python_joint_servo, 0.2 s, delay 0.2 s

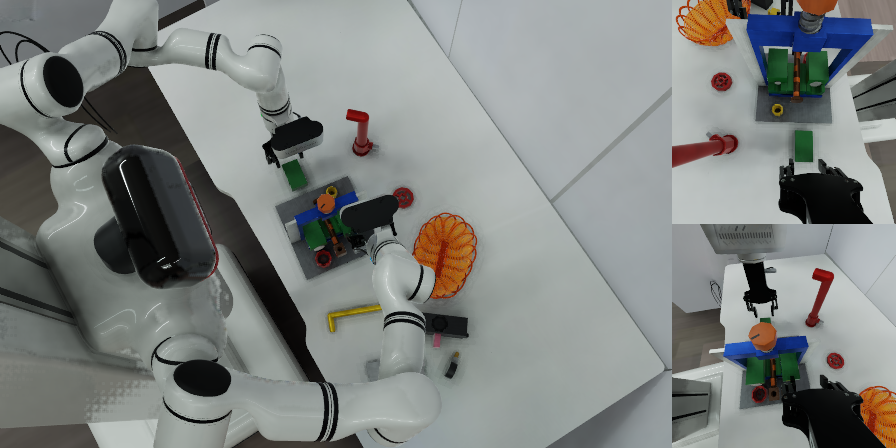R joints 53 85 -148 -76 -88 -40 -217, 357 -46 96, 10 49 -87, 98 -20 1, 47. L joints -34 -97 119 79 124 80 -121, 300 182 46, -2 -15 -99, -99 10 0, 46. Camera 144 -314 1347, 13 24 -96, 87 -49 -1
right.servo_j([0.921, 1.485, -2.583, -1.328, -1.539, -0.706, -3.783])
right.gripper.move(0.047)
left.servo_j([-0.586, -1.694, 2.084, 1.377, 2.168, 1.398, -2.104])
left.gripper.move(0.046)

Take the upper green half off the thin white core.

right.servo_j([0.912, 1.486, -2.587, -1.357, -1.533, -0.718, -3.823])
